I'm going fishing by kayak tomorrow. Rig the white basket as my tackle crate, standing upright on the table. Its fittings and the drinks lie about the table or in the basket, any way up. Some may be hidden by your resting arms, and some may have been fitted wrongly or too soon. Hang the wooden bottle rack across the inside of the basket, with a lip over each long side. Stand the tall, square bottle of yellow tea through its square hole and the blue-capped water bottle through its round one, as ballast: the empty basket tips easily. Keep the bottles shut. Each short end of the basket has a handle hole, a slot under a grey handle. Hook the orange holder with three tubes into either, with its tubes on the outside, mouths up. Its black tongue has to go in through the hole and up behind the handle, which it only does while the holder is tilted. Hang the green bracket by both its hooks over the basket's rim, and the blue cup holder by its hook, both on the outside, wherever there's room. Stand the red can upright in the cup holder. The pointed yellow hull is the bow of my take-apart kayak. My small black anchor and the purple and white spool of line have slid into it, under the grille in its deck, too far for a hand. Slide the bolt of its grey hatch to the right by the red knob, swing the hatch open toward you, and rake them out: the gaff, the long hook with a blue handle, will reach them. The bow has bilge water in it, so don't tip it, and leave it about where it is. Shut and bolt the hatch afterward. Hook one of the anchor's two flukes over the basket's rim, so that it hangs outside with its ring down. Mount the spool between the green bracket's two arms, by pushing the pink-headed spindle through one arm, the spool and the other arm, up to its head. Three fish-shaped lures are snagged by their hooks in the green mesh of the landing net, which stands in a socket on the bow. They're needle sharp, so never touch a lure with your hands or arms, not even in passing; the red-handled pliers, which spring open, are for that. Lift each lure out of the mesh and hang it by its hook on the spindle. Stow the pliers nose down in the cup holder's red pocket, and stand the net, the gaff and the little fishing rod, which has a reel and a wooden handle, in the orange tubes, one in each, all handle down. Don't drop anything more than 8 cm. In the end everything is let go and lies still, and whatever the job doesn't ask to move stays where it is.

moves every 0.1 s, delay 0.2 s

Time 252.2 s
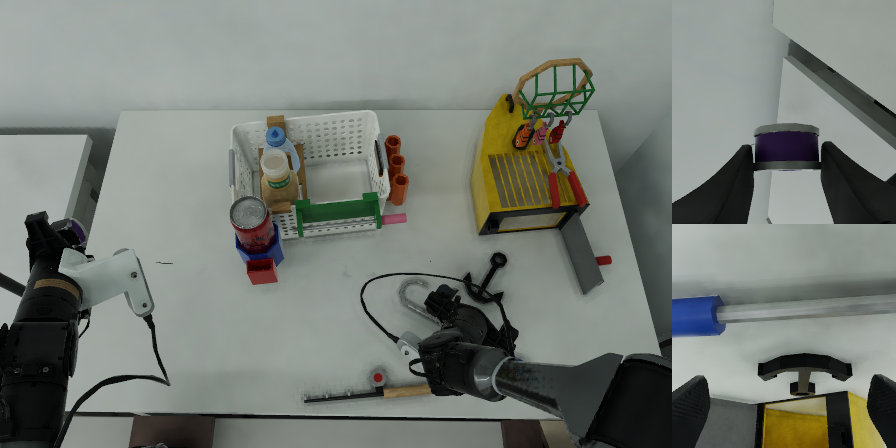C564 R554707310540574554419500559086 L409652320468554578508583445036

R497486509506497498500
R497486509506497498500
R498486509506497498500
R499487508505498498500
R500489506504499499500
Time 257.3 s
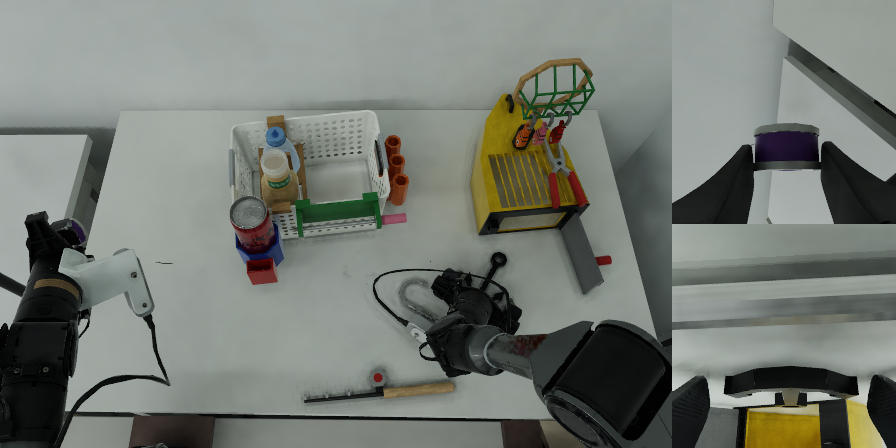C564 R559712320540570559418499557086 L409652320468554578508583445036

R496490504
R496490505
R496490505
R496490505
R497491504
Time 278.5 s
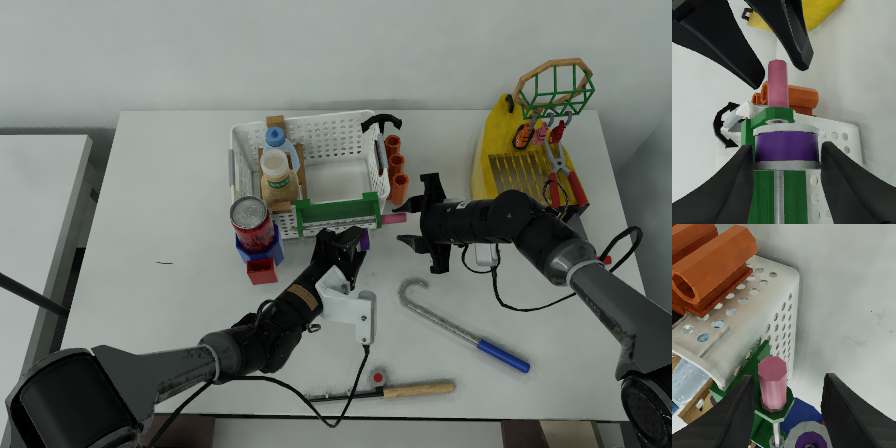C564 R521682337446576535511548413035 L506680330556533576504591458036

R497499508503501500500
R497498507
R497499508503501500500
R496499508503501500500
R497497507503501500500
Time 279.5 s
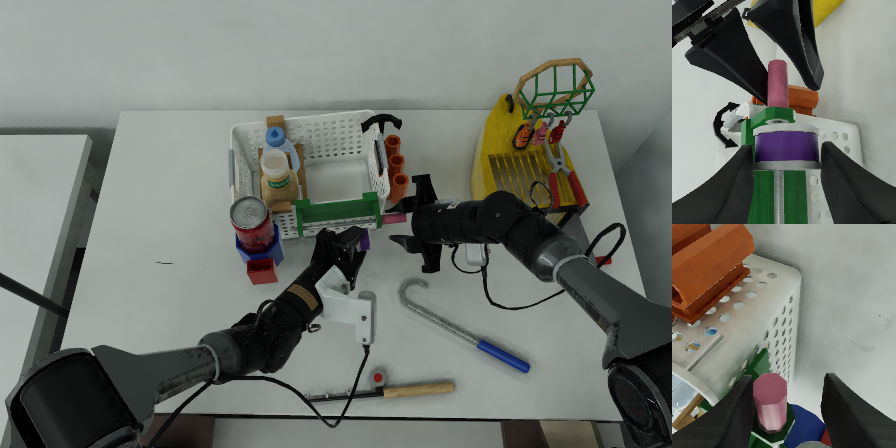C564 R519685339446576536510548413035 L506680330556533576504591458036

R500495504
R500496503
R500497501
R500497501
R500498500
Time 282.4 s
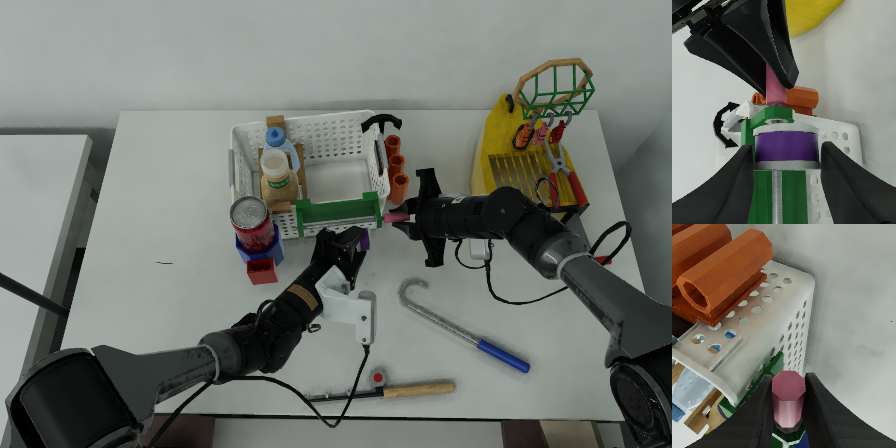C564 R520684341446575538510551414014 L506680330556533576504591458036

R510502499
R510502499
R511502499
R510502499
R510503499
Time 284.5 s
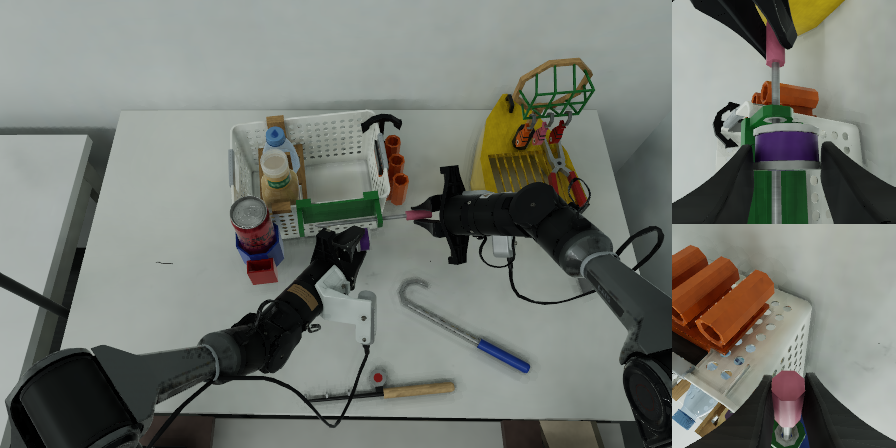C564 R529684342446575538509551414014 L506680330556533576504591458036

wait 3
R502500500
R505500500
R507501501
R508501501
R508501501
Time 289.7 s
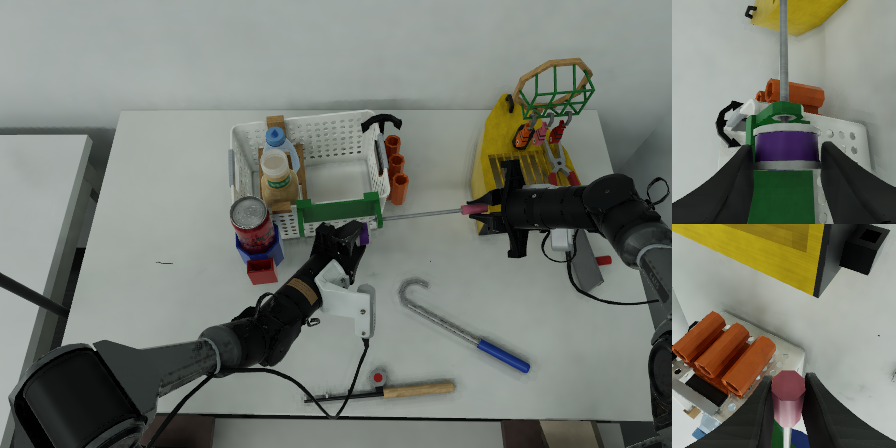C564 R551684344446575538509550414014 L506680332556532576504591459036

L498506509
L498505508
L499505507
L499505507
L499505507
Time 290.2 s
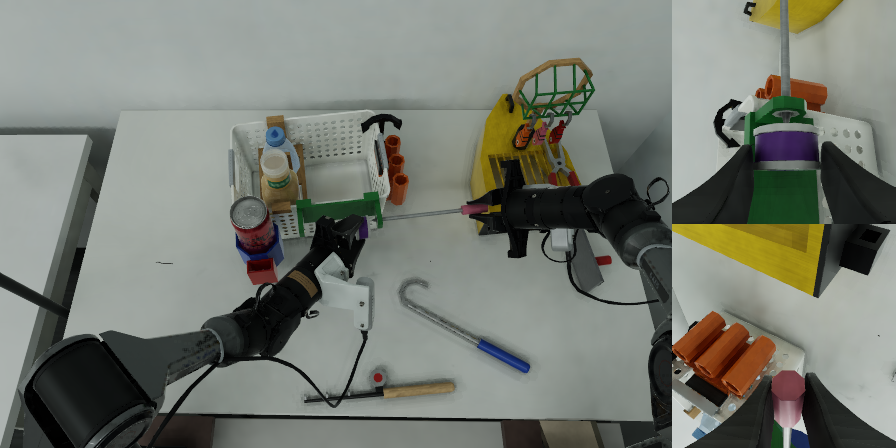C564 R551684344446575538509550414014 L506681335557532576504591459036

L499505508
L499505506
L499504504
L498503502
L498503502
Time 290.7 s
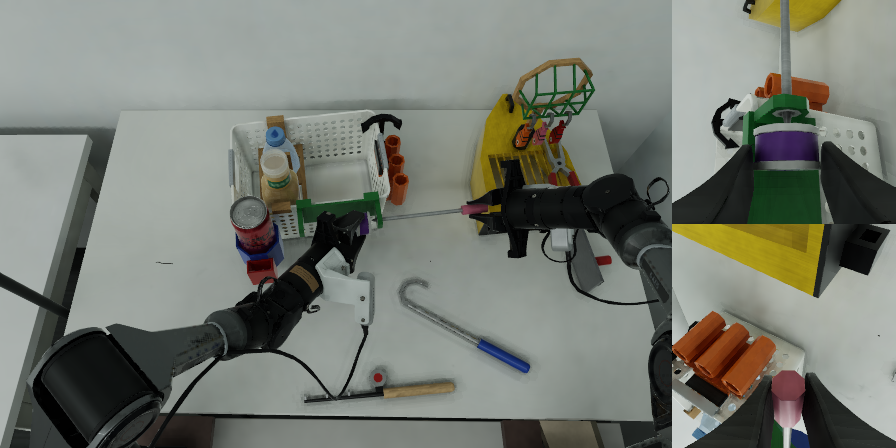C564 R551684344446575538509550414014 L506682337557532576504591459036

L498503502
L498503502
L498503502
hold
hold
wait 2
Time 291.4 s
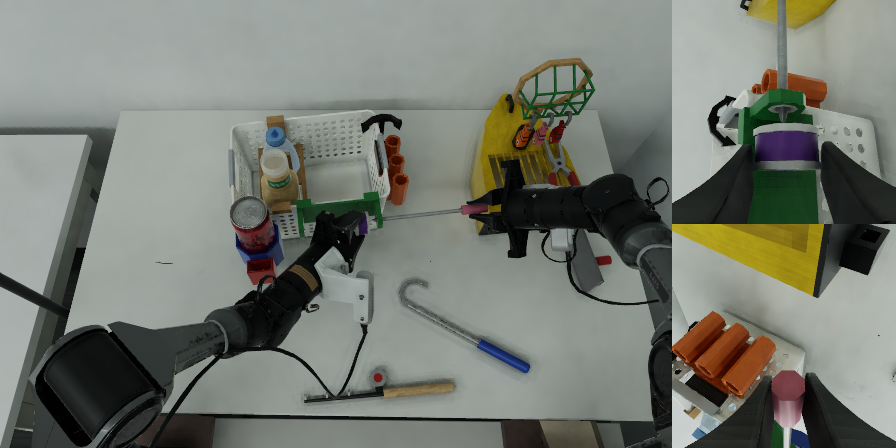C564 R551684344446575538509550414014 L506683338556533576504591458036

hold
L501499501
hold
L501499502
L501500502
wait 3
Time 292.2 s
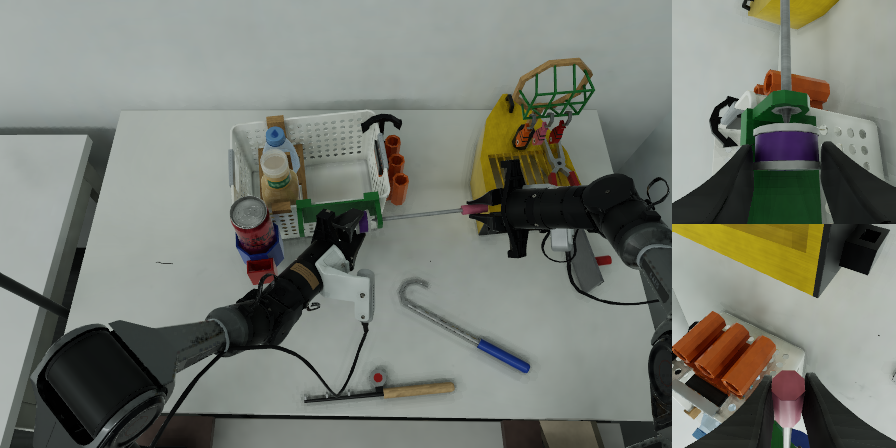C564 R551684344446575538509550414014 L506683338556532576504591458036

hold
R498499499
R497499499
R496499499
R495499499
R495500499
R495499498
R495499499
R495499499
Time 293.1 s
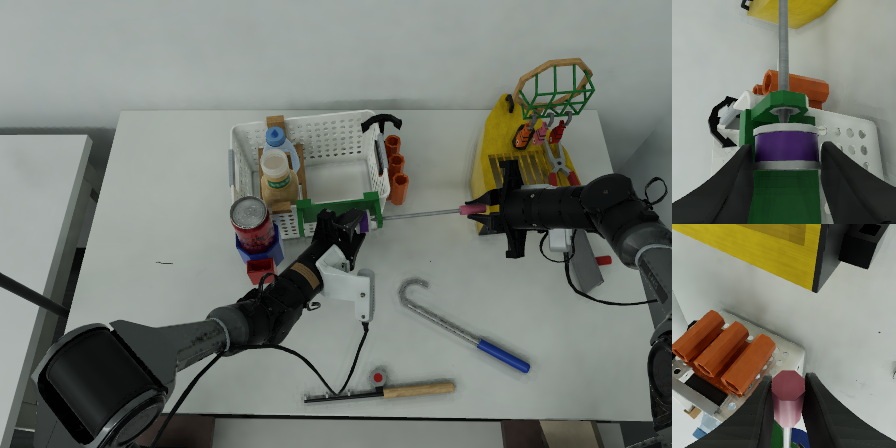C564 R550684344445575538509550414014 L506683339556533576504591458036

R495499498
R495499498
R495499498
R495499498
R495499498
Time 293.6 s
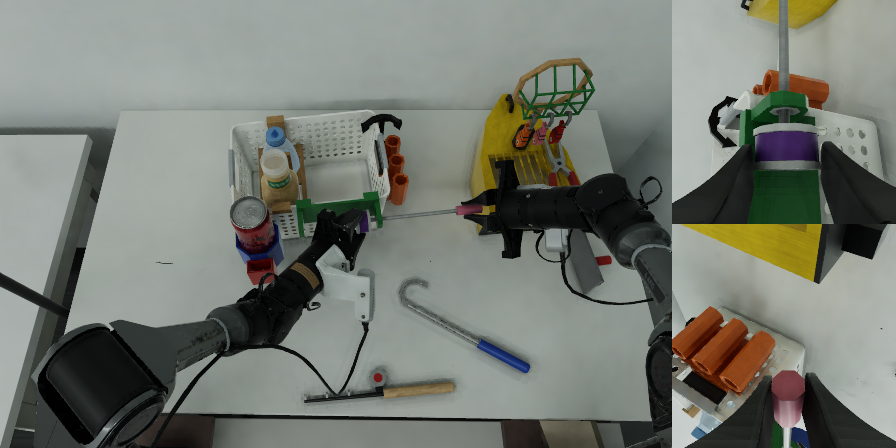C564 R549684344445575537509550414014 L506683339556533576504591458036

R495499498
R496499498
R498499498
R499499498
R499499498
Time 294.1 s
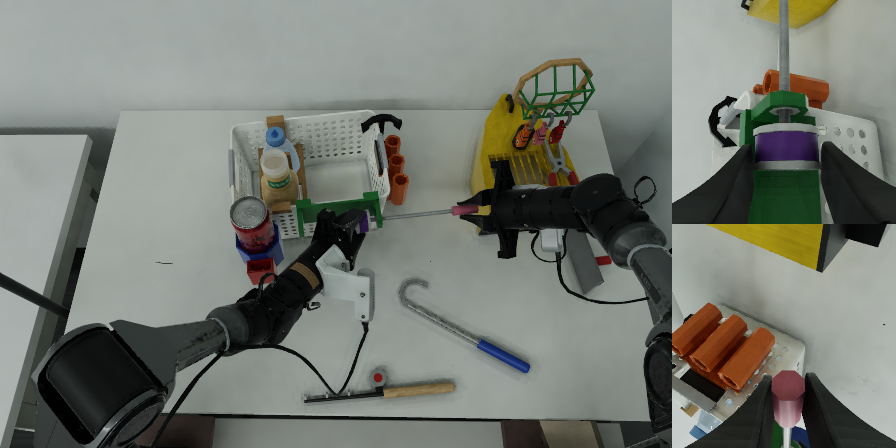C564 R547684344445575537509550414014 L506683339556533576504591458036

R499499498
hold
hold
hold
hold
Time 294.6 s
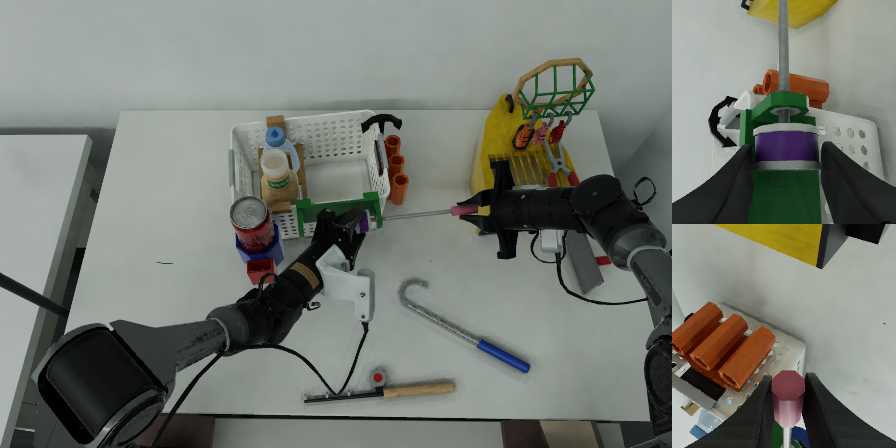C564 R547684344446575538509550414014 L506683339556533576504591458036

hold
R498500500
R496500499
R494500499
R494500499
R494500500
R494499500
R494499499
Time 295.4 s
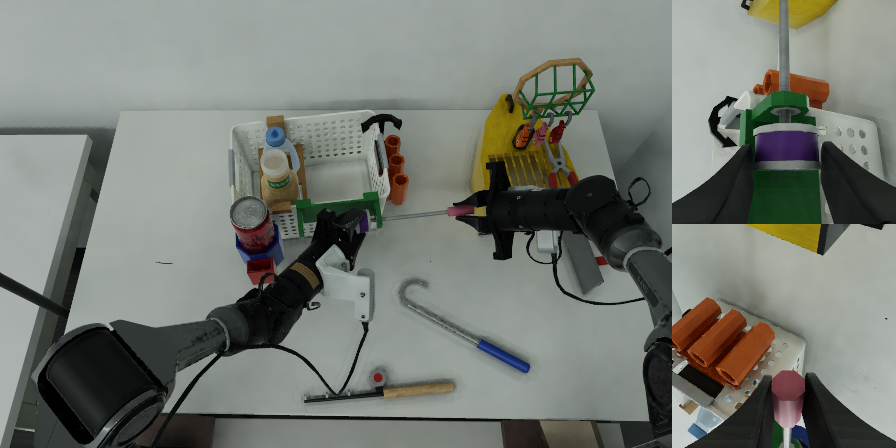C564 R545684343445575538509550414014 L506683339556533576504591458036

R494499499
R493499499
R492499499
R491499499
R491499499
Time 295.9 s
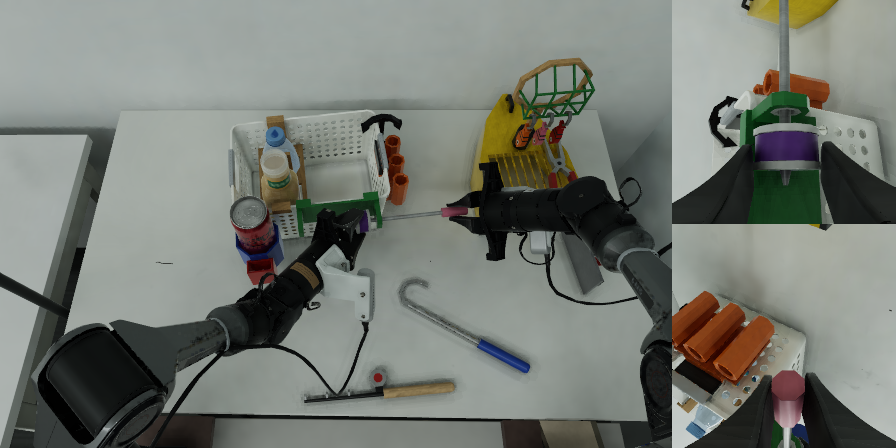C564 R542684343445575538509550414014 L506683339556533576504591458036

R491499499
R491499500
R491499500
R491499500
R491499500
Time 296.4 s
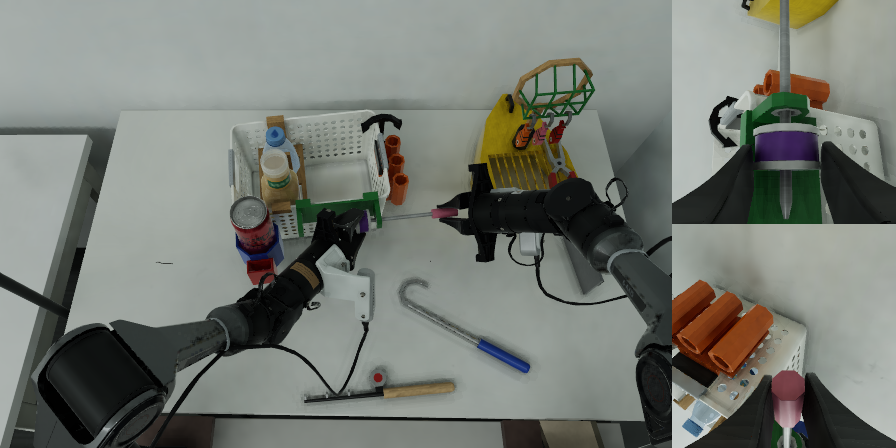C564 R538684342445575537509550414014 L506683339556533576504591458036

R491499500
R492499500
R492499500
R492499500
R491499500
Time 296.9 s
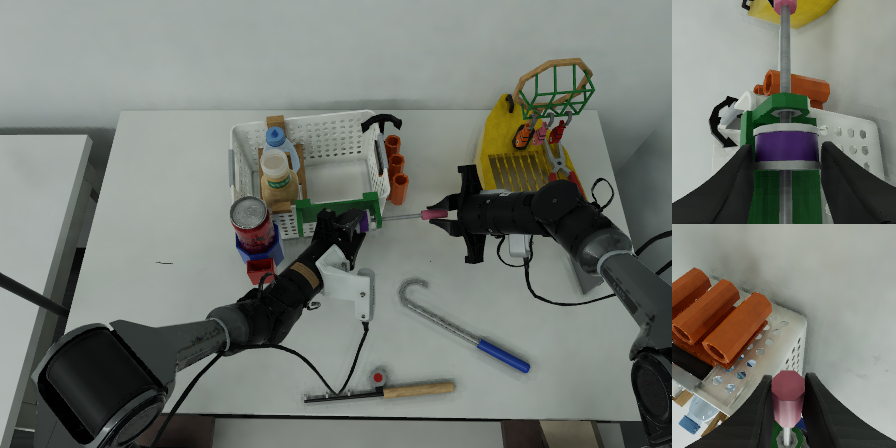C564 R535684342445575537508549413014 L506683339556533576504591458036

R491499500
R491498501
R492499501
R493499501
R494499502502499498490
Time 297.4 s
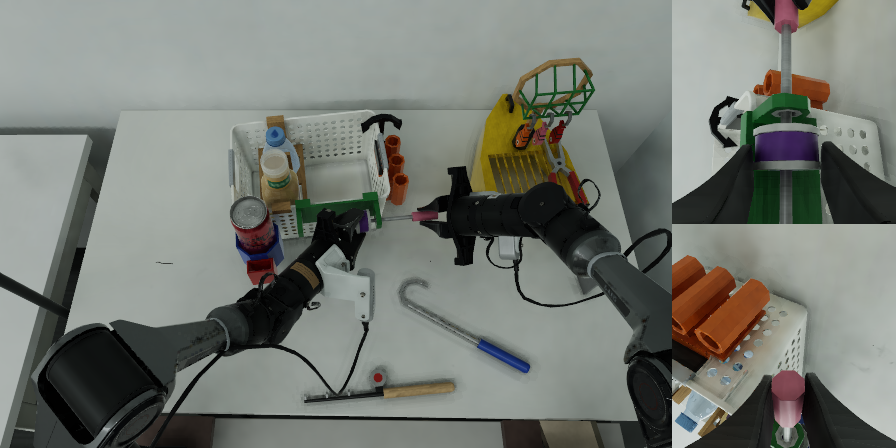C564 R531684341445575537507549413014 L506683339556533576504591458036

R494499502502499498490
R494500502502498498490
R494500502502498498490
R496500502502498498490
R497500502
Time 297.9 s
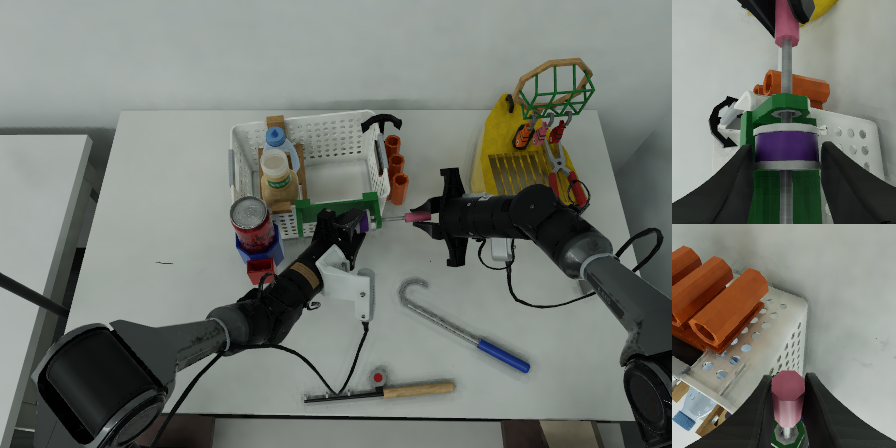C564 R528684341445575538507549413014 L506683339556533576504591458036

R499500502
R499500503
R499500503
R499500502
R500500502
R501500502
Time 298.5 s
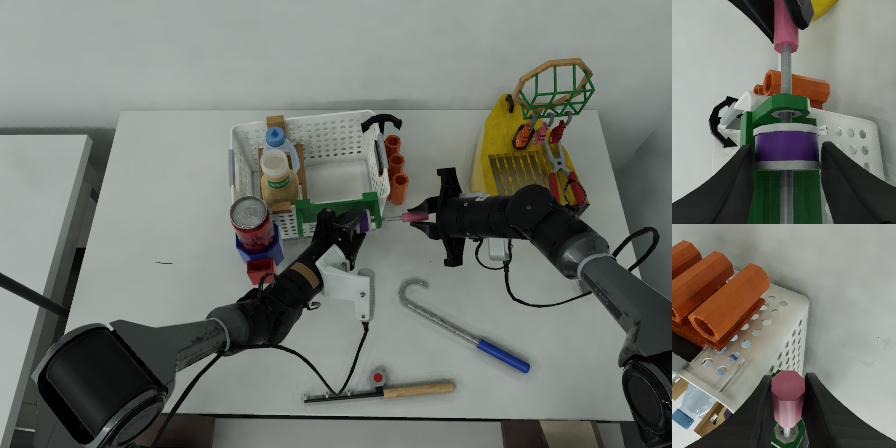C564 R527684341446575538508550414014 L506683339556533576504591458036

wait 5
R499500500
R498500500
R497500500
R497500500
R497500500
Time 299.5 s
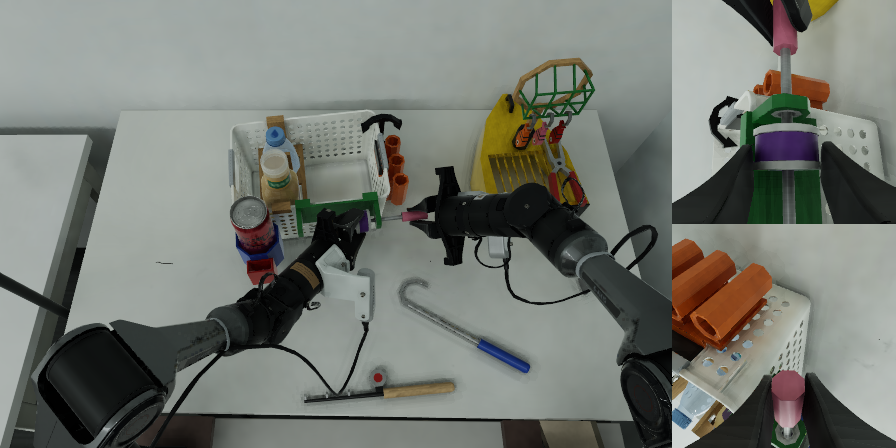C564 R527684341446575538510550414014 L506683339556533576504591458036

R498500500
R498500500
R497500500
R497500500
R497500500
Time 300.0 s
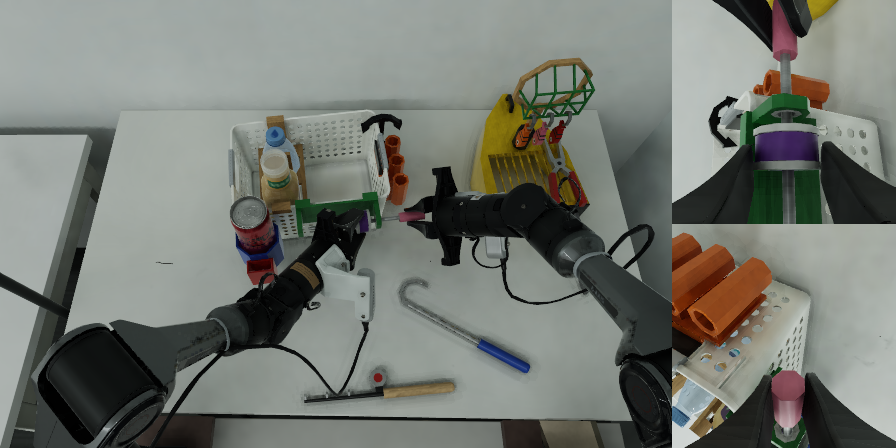C564 R526684341446575538510550414014 L506683339556533576504591458036

R497501500
R497501500
R497500500
R497500500
R497500500
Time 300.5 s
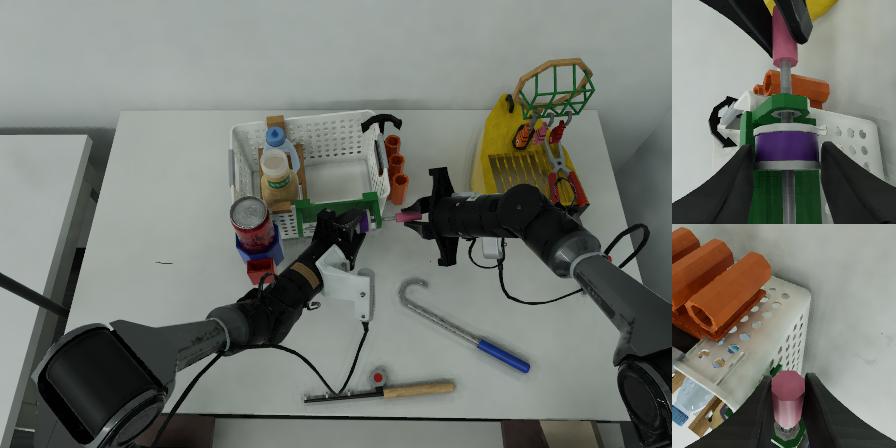C564 R525684341446575538510550414014 L506683339556533576504591458036

R497500500
R497500500
R497500500
R496501500
R496501500
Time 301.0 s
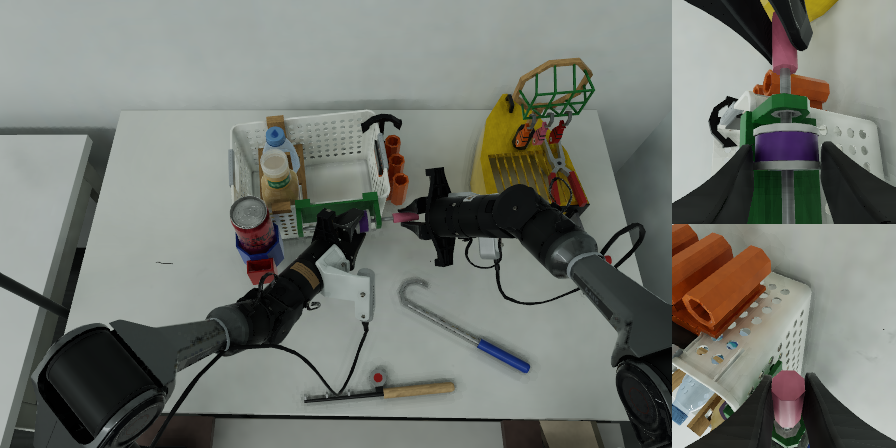C564 R523684341446575537510550414014 L506683339556533576504591458036

R496500500
R496500500
R496500500
R496500500
R497500500
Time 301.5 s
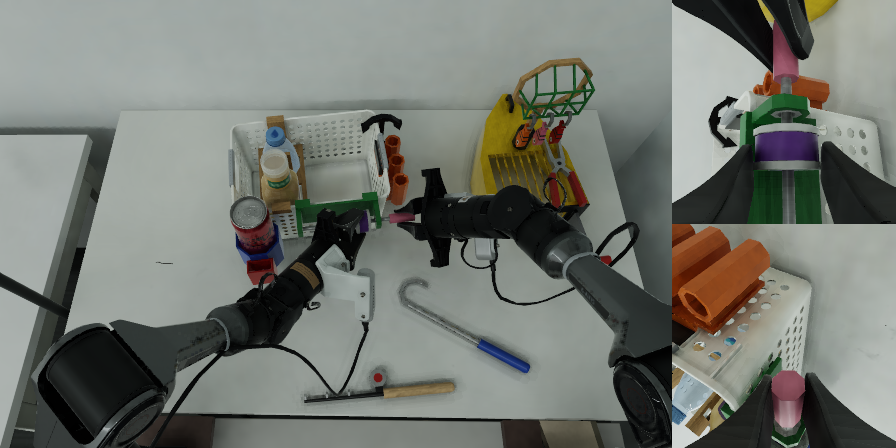C564 R522684341446575537510550414014 L506683339556533576504591458036

hold
hold
hold
hold
hold
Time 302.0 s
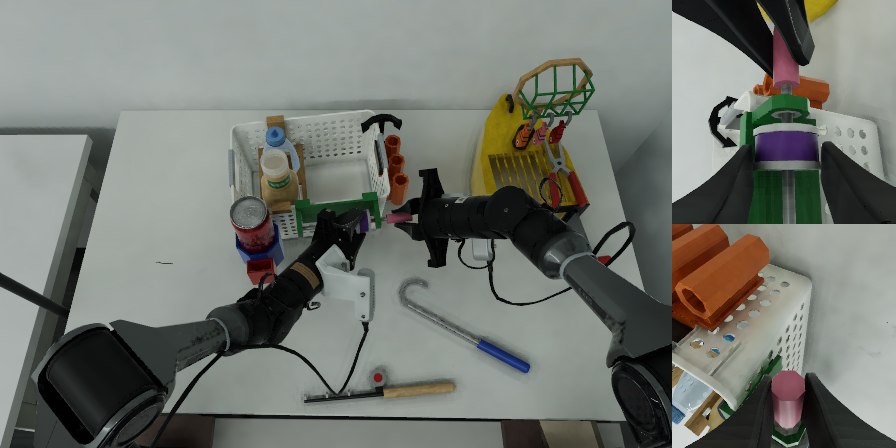C564 R521684341446575538510550414014 L506683339556533576504591458036

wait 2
R499500501
R498500500
R497500500
R496500500
R496500500
R496500500
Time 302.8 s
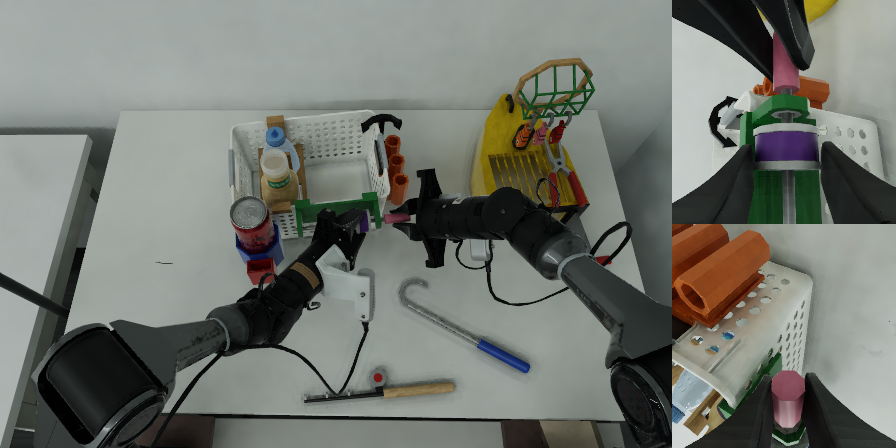C564 R520684340446575538510550414014 L506683339556533576504591458036

R496500500
R496501500
R496501500
R496500500
R497501500
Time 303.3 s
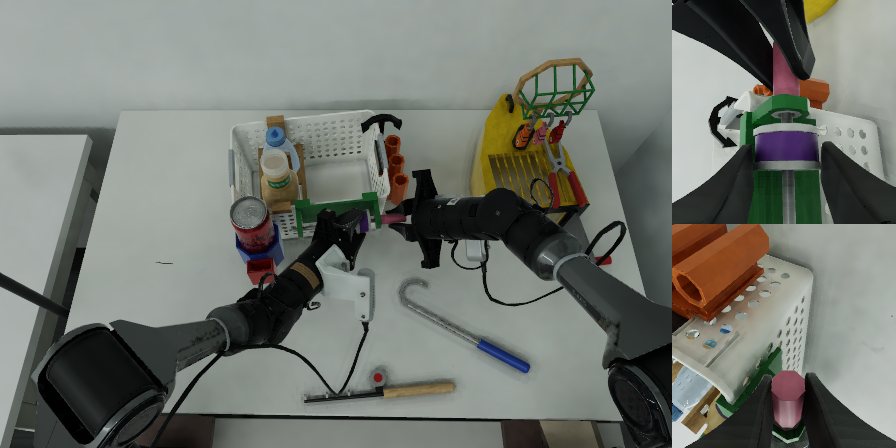C564 R519684340446575538510550414014 L506683339556533576504591458036

R498500500
L500500500500500500515
L500500500500500500515
L500500500500500500509
hold
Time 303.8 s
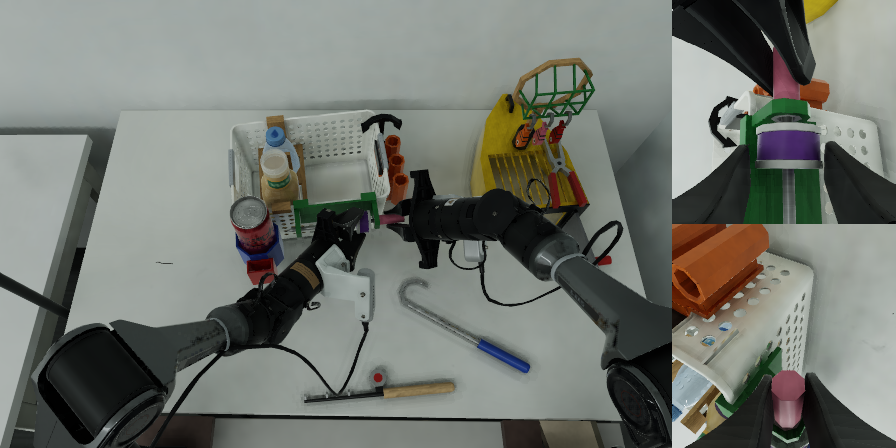C564 R518684340446575538509550414014 L506683339556533576504591458044

hold
hold
L497498495
L493497491
L491495487
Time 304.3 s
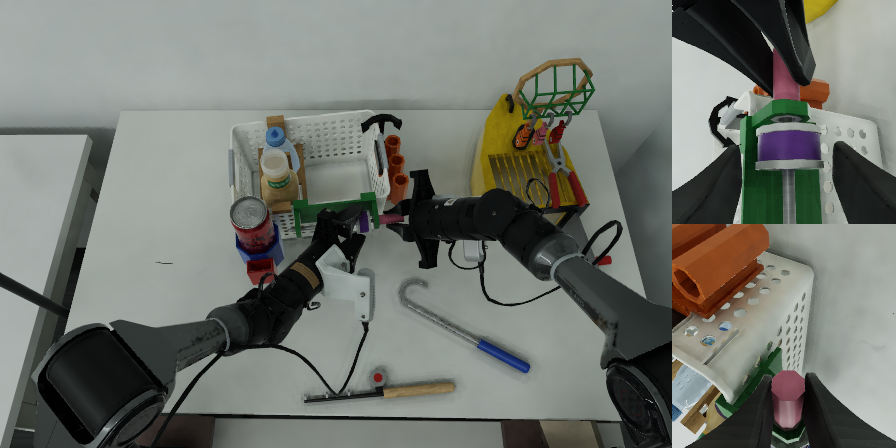C564 R518684340446575538510550414014 L506683338556533576504591458049

L490492486
L490490485
L490490483
L490491482
L490493483
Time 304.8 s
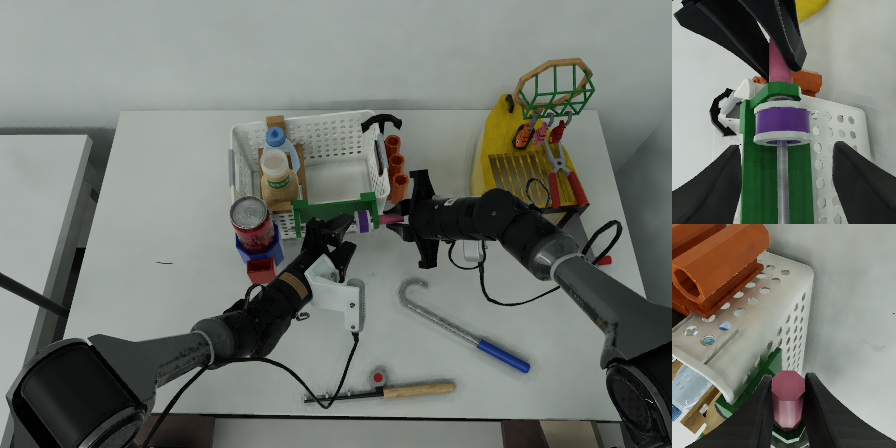C564 R518684340446575538510550414014 L501681333556533576504590458049

L491495485
L493496487
L496498491
L496499493
L496501492
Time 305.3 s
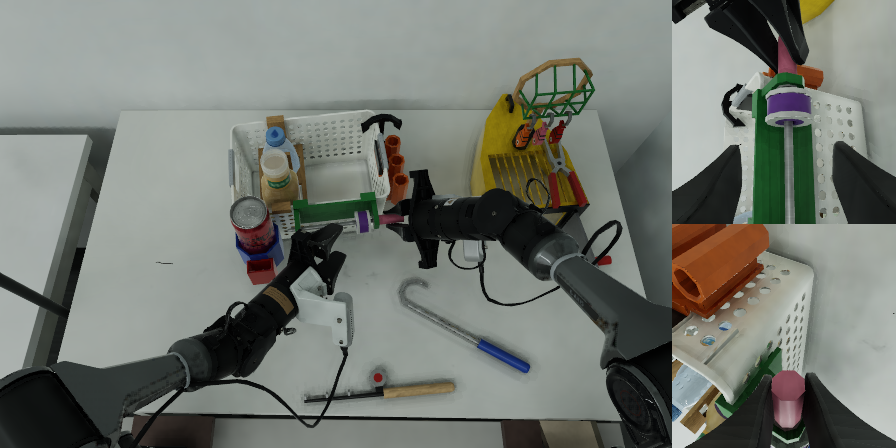C564 R518684340446575538510550414014 L498678328556531577505591459049

L496501491
L496501491
L496501491
L497502493
L499504496
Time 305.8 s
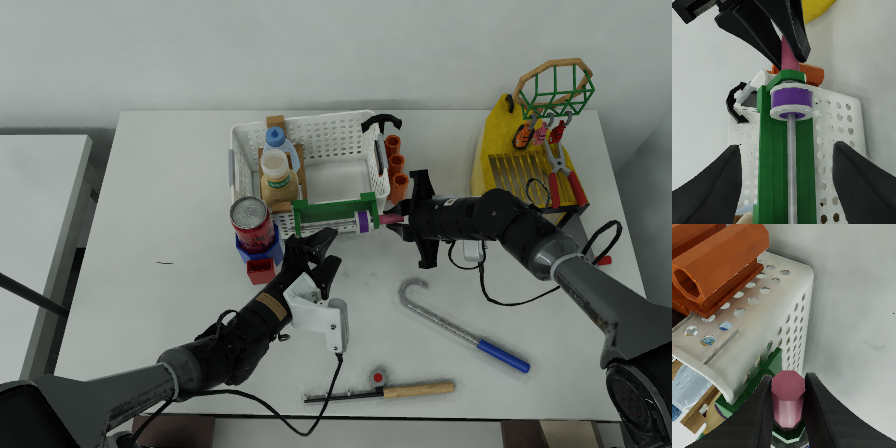C564 R518684340446575538510550414014 L496676326556531577505591459049

L500504497
L501504498
L501505498
L500505498
L500504498
L500503499
L501502499
hold
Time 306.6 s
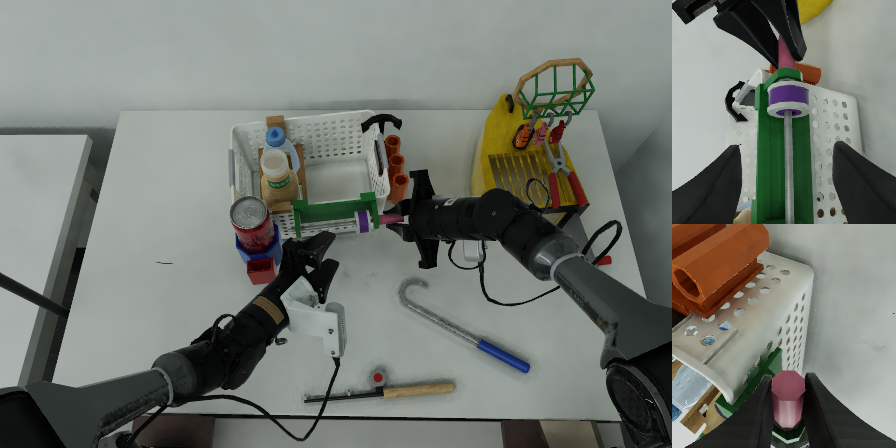C564 R518684340446575538510550414014 L495677325556532576504591459049

hold
hold
hold
R500501500500501500515 L495489496499499496500
R500500500500500500515 L489478492499498492500
R508490495500500500511 L478467488498495485500
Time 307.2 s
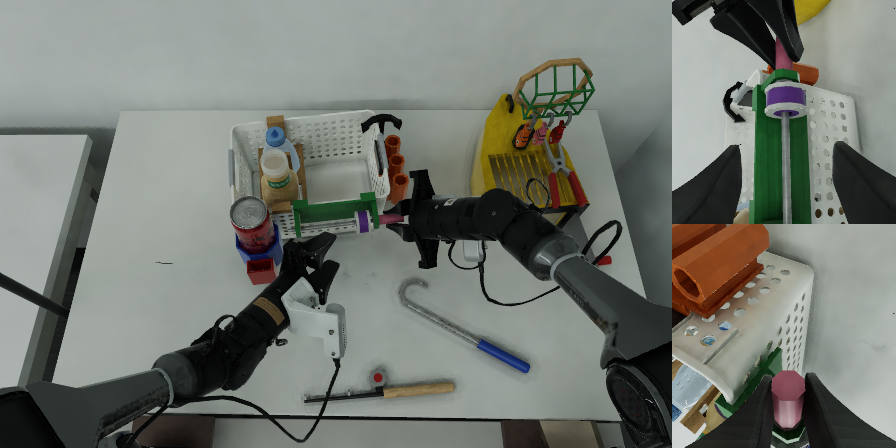C564 R518684340446575538510550414016 L495677324556532576504591458049

R517480491 L470461487497492481500
R525476488503496497500 L464465490495490480500
R529477486506492493500 L462471494493489481500
R523486488505492493500 L472483497493491486500
R520493491507490491500 L471488499492490487500
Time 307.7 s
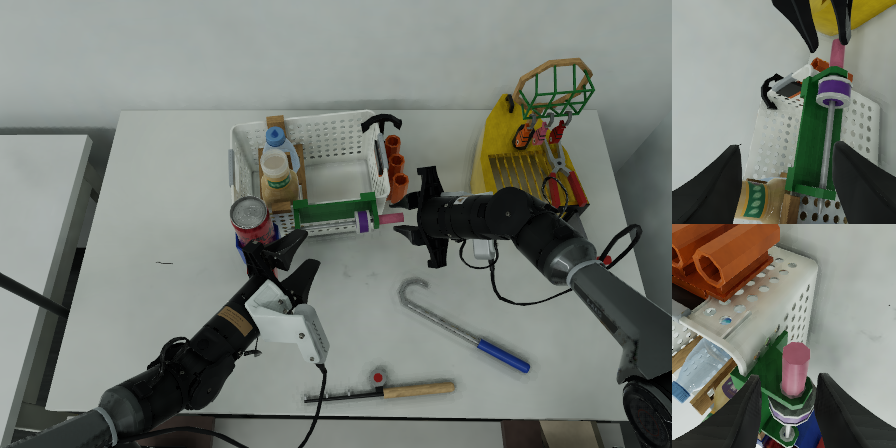C564 R522676338446575539514554417028 L484661319555522581529586457049

R520496493509487489500 L466489500491488486500
R522499494510485487500 L460490500489486484500
R522501495511484486500 L459492500487486484500
R522503496510483485500 L461496500486486485500
R522504497510483485500 L463498501485487485500
